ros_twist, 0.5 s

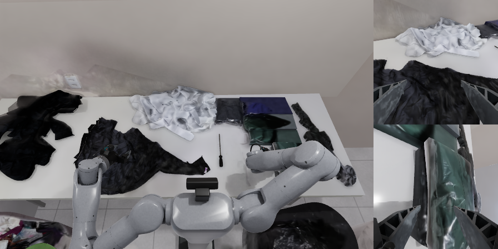R 308 -431 123, 30 -67 -68, -6 -73 68, 49. L 353 395 206, 76 -32 -57, -38 -92 1, 83. Camera -200 39 1247, 56 1 -83, -1 -100 -2

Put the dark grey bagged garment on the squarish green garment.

right_twist: {linear: {x: 0.294, y: 0.059, z: 0.014}, angular: {x: -0.06, y: -0.15, z: 0.80}}
right_gripper: {position: 0.050}
left_twist: {linear: {x: 0.000, y: 0.000, z: 0.000}, angular: {x: 0.00, y: 0.00, z: 0.00}}
left_gripper: {position: 0.083}
